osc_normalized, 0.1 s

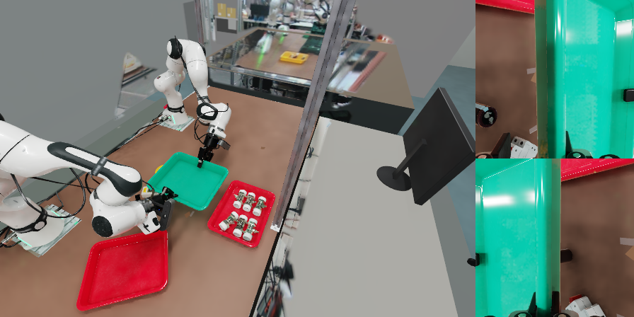R 532 -187 186, 1 79 -61, 0 -61 -79, 13. L 532 39 174, -3 -79 -61, 0 -61 79, 46. Camera 1007 -563 968, -29 65 -70, 91 42 2

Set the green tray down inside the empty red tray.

[0.000, 0.000, 0.000, 0.000, 0.000, 0.000, 0.99, 0.001, -0.003, 0.003, 0.000, 0.000, 0.000, -0.04]
